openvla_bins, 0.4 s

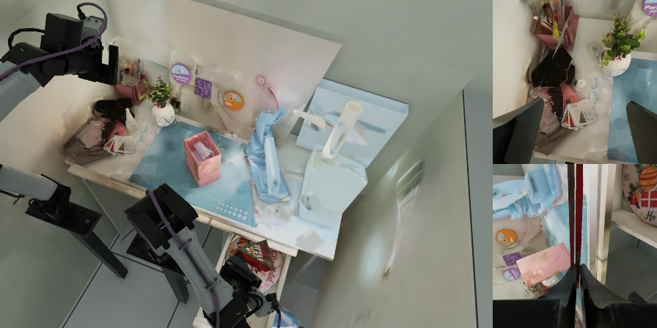R -18 253 850, 43 -28 86, -32 84 44, 4. L -405 -264 901, 15 -34 93, 96 26 -6, 87. Camera 958, 9 -54 -84

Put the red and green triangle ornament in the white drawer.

121 164 158 142 116 120 0 128 128 128 128 128 128 255
